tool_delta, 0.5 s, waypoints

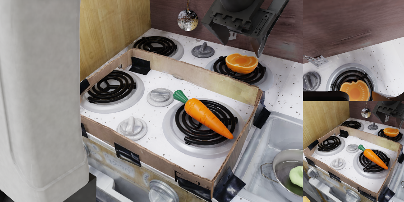R 153 270 461, 49 79 37, 65 -5 -76, 74. Camera 340, -4 65 76, 100 7 0

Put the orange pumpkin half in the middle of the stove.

R480507518496497503501
